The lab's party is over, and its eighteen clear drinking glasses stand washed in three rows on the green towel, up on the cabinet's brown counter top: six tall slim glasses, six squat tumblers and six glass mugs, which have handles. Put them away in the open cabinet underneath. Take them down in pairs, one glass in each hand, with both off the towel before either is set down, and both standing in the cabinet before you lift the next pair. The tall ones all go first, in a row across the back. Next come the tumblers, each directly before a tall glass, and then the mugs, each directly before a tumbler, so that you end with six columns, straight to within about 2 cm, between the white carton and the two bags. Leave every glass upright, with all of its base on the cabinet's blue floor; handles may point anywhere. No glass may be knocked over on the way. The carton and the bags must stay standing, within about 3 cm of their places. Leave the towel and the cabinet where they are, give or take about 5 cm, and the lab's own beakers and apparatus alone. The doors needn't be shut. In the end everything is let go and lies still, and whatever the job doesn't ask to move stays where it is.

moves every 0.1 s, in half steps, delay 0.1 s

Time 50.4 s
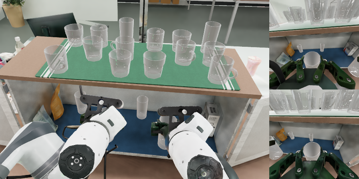C538 R529639383495548588600499506061e585600225 L476638388508549587599505488061e407598236

R512556527508508502490 L499544526510494487490
R513556534508508502490 L499546530510494487490
R515566540508508502490 L501556536510494487490
R513552534507508503490 L501540531509496489490
R517550545507508503490 L503538541509496489490
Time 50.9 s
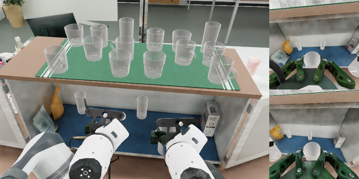C538 R531654387498547588600498503061e578604229 L477653391507549587599505489061e414601239

R520548553505508502490 L508536550509496489490
R520554562505508504490 L513542559508494488490
R513544554505508504490 L513530552508494488490
R511538562502508505490 L513526563508496486490
R513534568501508507490 L516522571510496487490
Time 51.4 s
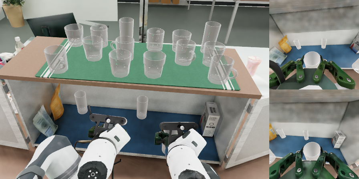C538 R537664396502545589600497499061e570606237 L478664399506549587599505491061e423604246

R517534578501508507490 L514526581510496487490
R512528565499506506490 L511516567508496488490
R512522569498506508490 L512510576508496488490
R513518572498506508490 L514504581509496489490
R519516579497506507490 L514504590509498489490
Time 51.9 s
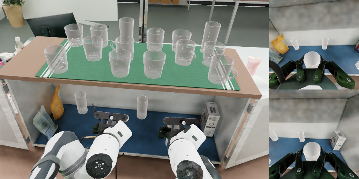C538 R543670408507543590600497494061e562607249 L479672410505549587600504492061e433606257

R512514565498504505490 L511500577509498491490
R514512570497504503490 L510496584510500492490
R514510575497502503490 L510492588510500493490
R517512583497504503490 L513492596509502495490
R512508569 L512488580509502495490
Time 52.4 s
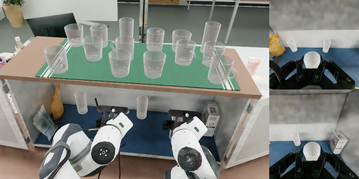C538 R550672419511543590599499489061e558607261 L480676423505549587600502493061e440607269

R512508574497502503490 L512490585508502497490
R513508578497502501490 L513490587508502497490
R516512584497502501490 L516492595508502497490
R510508570 L514490581508502497490
R512508576499500502490 L514490585510502498490
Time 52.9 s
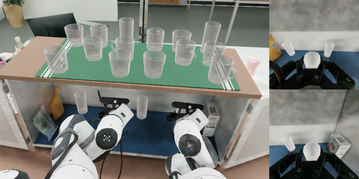C538 R557675434516544589599499483061e555607276 L480678439505549587600501494061e444608285

R513508578499502502490 L515492588510502498490
R514508581 L516492591510504498490
R510504575499500502490 L515492584510504498490
R509504568500500500490 L512490576510504498490
R502502558 L513488563510502498490
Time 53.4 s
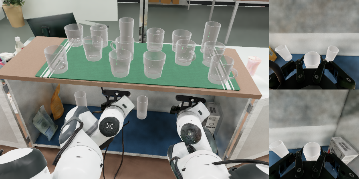C538 R564677446518544588598500480061e554608290 L481680453505549587600501494061e446610298

R497502549500498500490 L513488552510502498490
R493502543 L515488544510502498490
R493500539500498500490 L511488538508502497490
R493500534 L508488535508502497490
R492498532 L507488532508502497490
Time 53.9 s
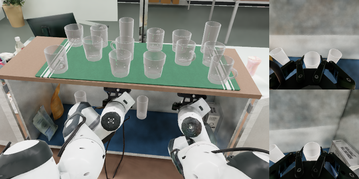C538 R567678452519545587598501478061e555608297 L482681460505548587600501494061e447613305

R492500532501498498490 L507486532508502497490
R494500532 L507486532508502497490
R493500530 L507484527508502497490
R490500526 L507484523507502499490
R488498521 L507484519507502499490
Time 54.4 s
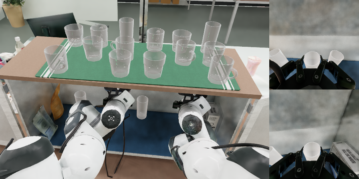C538 R568678455520545587597501477061e556608299 L482681463505548587600501494061e447614308

R485498518 L507484514507502499490
R486498516 L506484511508502497490
R486498516 L505484513508500497490
R491498516 L503484512508500497490
R494498513 L501486512505500498490
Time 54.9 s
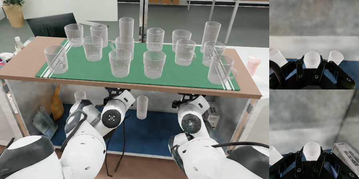C538 R567678456519545587598500479061e556608300 L483681464506548588600501493061e447614309

R498500508 L499488506
L498492504
L498494499
L499498497
hold
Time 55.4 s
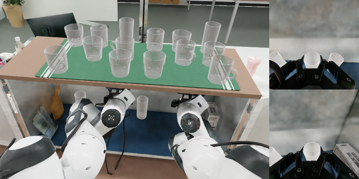C538 R566678458519544588598500479061e556609302 L483679466506546589600501493061e447615310

R501496498
R501496498
R501496498
R501496498
R502498496
R500498496
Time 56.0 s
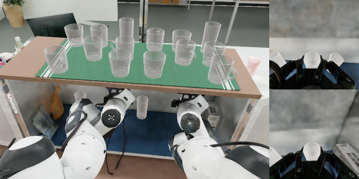C538 R567678458519544588598500479061e556610302 L483679466506546589600500493061e447615310

R500500496
R500500496
R500500496
hold
hold
R503502497
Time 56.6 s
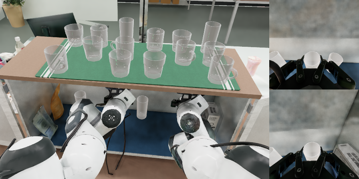C538 R566678458519544588598500479061e556610302 L483679465506546589600500493061e447616310

R503502497
R503502497
R508510512 L498510514
R510518527 L499518530
R513530539 L501530542
R511538549 L506536549
R503542552 L512540550
R497534545 L517534541
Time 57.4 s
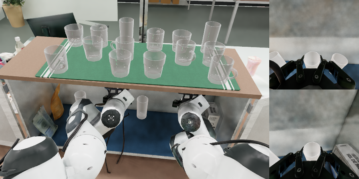C538 R569680460520545587598499478061e556610304 L481681468505545589600501494061e447618311

R492530536 L517532530
R489528528 L517528521
R487528523 L517528516
R488528521 L515526516
R488522521 L513522515
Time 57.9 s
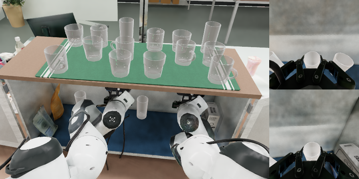C538 R570685463521545587597498477061e556615308 L482686472505545589600502494061e447623315

R490522522 L512522517
R490522522 L510524516
R490518522 L510522516
R491514520 L511516514
R491508520 L511512514
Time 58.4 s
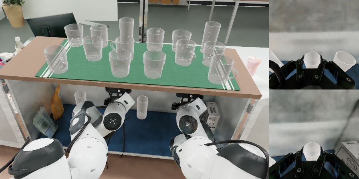C538 R570688464521545587597498477061e556617309 L482689472505545589600502494061e447625316

R492506518 L512508512
R492506518 L512506512
R492506518 L509506513
R493504516 L508506512
R496502514 L505504509
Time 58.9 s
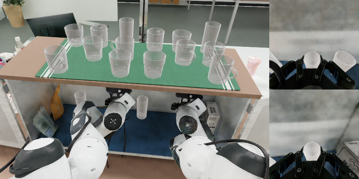C538 R569689465520545587598499478061e556617310 L483690473506545589600501493061e447626317

R497500507 L503502503
hold
R497498497 L502500495
R498498495 L501500494
R500498496 L500500496
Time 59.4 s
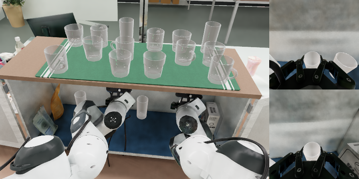C538 R568689467519544588598500479061e557618312 L484691475506545589600500493061e447626319

R500498496 L498500495
R500498496 L498500495
R502498496 L498500495
R500498496 L498500495
R502498496 L498500495
R502500496 L498500495
R502500496 L497500497
R503500497 L497500497
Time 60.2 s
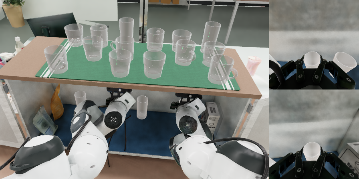C538 R568689467519544588598501479061e556618312 L484690474506546589600500493061e447626319

R503500497 L497500497
R505500498 L496500498
R505500498 L496500498
R505500498499502497527 L496500498502500501526
R503500497498502499527 L496500498502500501526
R503500497498502499527 L496500498502500501526
R503500499498502499521 L497500501502500501522
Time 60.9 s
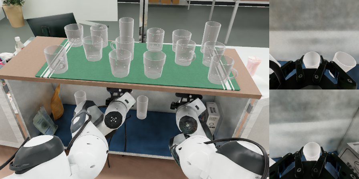C538 R568689466519544588598500479073e556618311 L484691474506546589600500493072e447625319

R503504497498502499509 L499498502503500499509
R502506496 L501498503
R502506496 L500496504
R501504498 L501496503
L501496503
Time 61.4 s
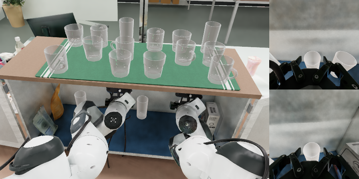C538 R568689466520545587598500478088e556618311 L483691474506546589600501493087e447625318

hold
hold
hold
R496486489 L499488488
R494472475 L497476477
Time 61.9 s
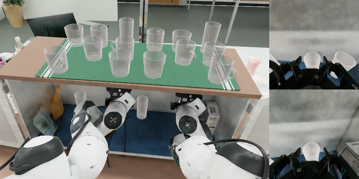C538 R569689466520544587598500478088e556618311 L484690474506546589600500493087e447625318

R488454450 L497456453
R484440429 L496442432
R479448407 L496446412
R478460393494500504500 L496456399494500499500
R480474390491500505500 L495468396493500501500
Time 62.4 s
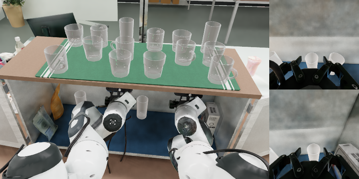C538 R565679458520541589598499479088e554616300 L485681466507542590600500492087e448621309

R492490417491500505500 L491486423493500501500
R495496419490500502500 L491492423493500501500
R494500418492500503500 L494496422493500501500
R489498409492500503500 L496494412495500502500
R489504423492500503500 L498498427494500504500
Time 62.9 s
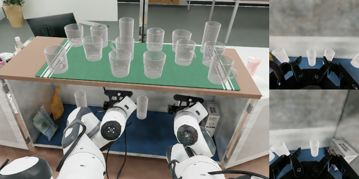C538 R561674443519541589598499479088e553612284 L485676451508543590600499492087e447615294

R487506417492500503500 L499500420494500504500
R487506413492500503500 L498502418492500503500
R486504406492502503500 L498502409490498502500
R491506423492502503500 L495508425490498502500
R490506421495502502500 L495508419490496502500
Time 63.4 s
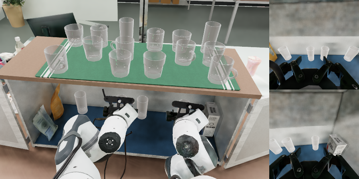C538 R556671429518542589598500480088e555610268 L487672437509541591599500490087e445613280

R493506420 L494508416491496500500
R492506413 L496508408491496500500
R498506431 L497512426492498503500
R497502428 L496510423492498503500
R498500427500502496500 L494506422492498503500
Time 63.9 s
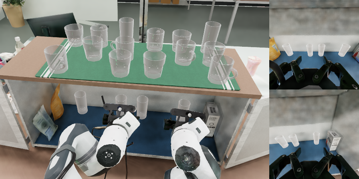C538 R552669414517545588598502480088e560610251 L489669422510542590599499489087e440612266

R495498419 L495502414492496503500
R500500436 L492506430494496504500
R501492435501500494500 L493498429494496504500
R504484434501500494500 L492490430496496505500
R505478427501502494500 L492482426496496505500
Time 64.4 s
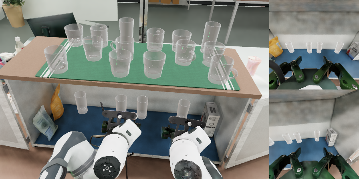C538 R548666401516545588598503481088e567613238 L490666409511543590599498488087e434611255

R506486443501502494500 L492490441498496505500
R507462437502502492500 L490466436498498505500
R509438432502502490500 L488442431499498506500
R515404439502502490500 L485412436499496506500
R520382447501500487500 L485392442500498509500
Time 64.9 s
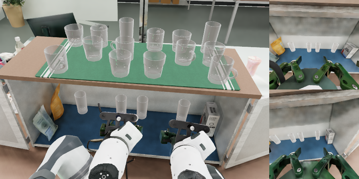C538 R544655387513546588598505483088e578615224 L491655396513544589599495488087e423608244

R531372470501500487500 L482382463500498513500
R538370493500500485500 L479378484501498516500
R543372511499500484500 L478378499501496518500
R543374522499500482500 L480380506501498518500
R537374526498500481500 L488378508501498518500
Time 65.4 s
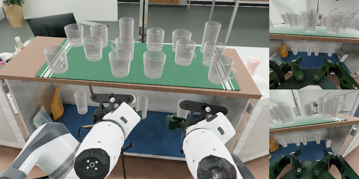C538 R546626380510544589599508485088e589612217 L488627389514542590599493488087e412604236

R529374524497500483500 L492378507499498517500
R525374527495500482500 L495378506497498516500
R525372531494500484500 L497378507497500516500
R525372542494500484500 L499378513494500517500
R527372552494500484500 L499378517494500517500
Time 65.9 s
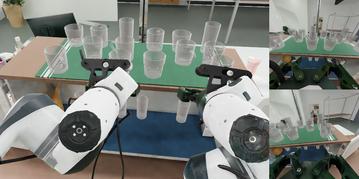C538 R550597379508543590599507488088e591607218 L486598388513539591599493489087e409599237

R531378571491500485500 L500380538493500516500
R536382589491502485500 L502380558494498517500
R543398617491502485500 L505394595494498517500
R549410639491502487500 L509406621495498515500
R549444648491502487500 L510438632493498515500
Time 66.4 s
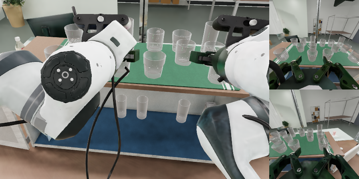C538 R555572385507542591599506489088e588596225 L485573392513538591599494488087e410591243

R545466646491502487500 L511464630493498515500
R543482643492500488500 L516482624493500515500
R528494612495500487500 L519494592496500514500
R524504610497498488500 L520498591496502514500
R525510613498498486500 L519502594499502513500
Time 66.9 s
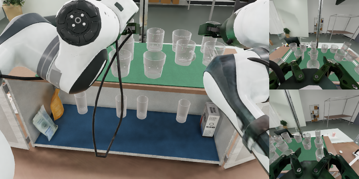C538 R563564403508545589599506488088e585583240 L485566411511541591599494490087e417582259

R531512624498500486500 L518504605499502513500
R529512610497500488500 L515504593499502513500
R530512617499500488500 L513502596499502513500
R533510621499498488500 L513500601499502511500
R536512629499498488500 L516500610499504511500
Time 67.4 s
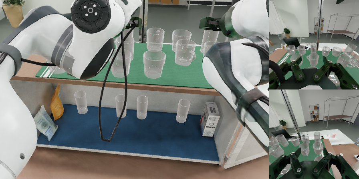C538 R567564416509545589599505488088e584577250 L487566425510541591599495491087e422579270

R529512610498498490500 L513500592499504511500
R530512613498498490500 L511498595498504510500
R530510613498498490500 L510496593498504510500
R531510615498498490500 L512494594498504510500
R530508608497496492500 L510494588500504509500
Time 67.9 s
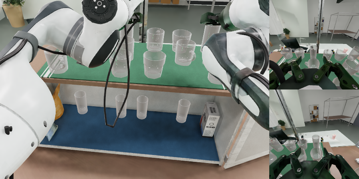C538 R572565430510545589599503487088e584572261 L488568439510541590599496491087e425578282

R528506598499496493500 L508490578500504509500
R524504588499496493500 L506490564500504509500
R522504578499496493500 L506488555500504509500
R519504570499496493500 L505488546500504509500
R517502563501496494500 L502488543499502506500
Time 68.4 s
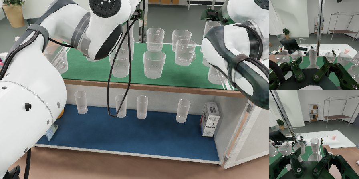C538 R575566441510546588599503487088e585568271 L490569449510541590600497490087e428578292

R517502558501496494500 L501488540499502506500
R518502557501496494500 L500488538499502506500
R519502555499496493500 L499488537499502506500
R519502555499496493500 L499488537499502506500
R519500550501496494500 L497488531499502506500
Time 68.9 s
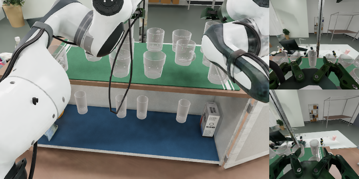C538 R576567445510546588599503487088e585567275 L491569453510541591600497490087e428578296

R517500545501496494500 L496488527499502506500
R515500540501496494500 L495488520499502506500
R512500536501496494500 L496488518499502506500
R512500536501496494500 L494488517499502506500
R514500537501496494500 L494490517498502505500
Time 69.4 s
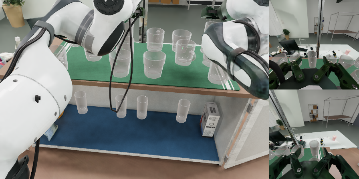C538 R577567446510546588599503487088e586567276 L491569455510541591600497490087e429578297

R514502533500496496500 L494490517498502505500
R510500522 L495494511
R504500511 L498498505
L499502497
R495500498 L502504495
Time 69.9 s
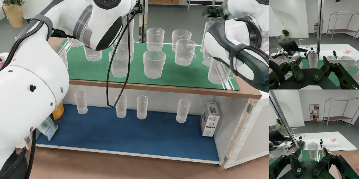C538 R579567451510545589599501489088e588565281 L490567457510541590599499489087e427577301

R495502496 L502506496
R498504495 L501504498
R502502495
R504502495
R504502495
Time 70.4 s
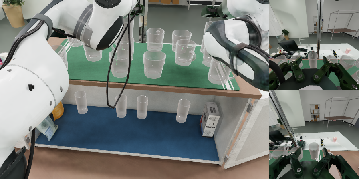C538 R578566451509545589599501490088e589565281 L490568457510542590599500489087e427576301

R504502495
R504502495
R504502495
R507520510 L498518514
R508536526 L498534532
R509554544 L499554550
R509560557 L500560562
R510548551 L504544554
R508538545 L508532550505500498500
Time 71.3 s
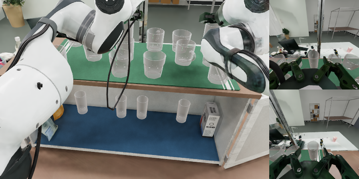C538 R579574456510546588599498489088e587566285 L489575462509544589599501490087e428578304

R504528539 L513522543506502496500
R500524538 L516516538507502494500
R497514530502500505500 L515510529505502494500
R496510527502498505500 L514508526505502494500
R495504524503498508500 L517506525505502494500
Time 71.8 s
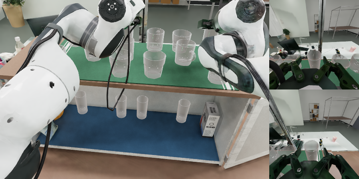C538 R581581461512545588599497488088e586567290 L489582468507544589599503490087e430580309

R495502526503498508500 L517504525506502492500
R495502526501498507500 L517506525506502492500
R494500522501498507500 L516502523504502491500
R494496522502498510500 L516502523504502491500
R493496521502498510500 L516502523504502491500
